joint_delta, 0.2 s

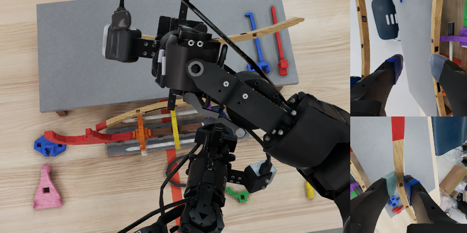R joints 56 9 -54 83 22 25 -75, 403 -12 248, 54 6 -84, 82 -24 52, 9. L joints -16 -7 70 90 55 -12 50, 292 -75 166, 85 -28 -45, -42 14 -90, 33. Camera 130 14 824, 26 -3 -97, -12 -99 0

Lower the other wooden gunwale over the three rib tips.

R493487482500535473476491 L500500500500500500500501
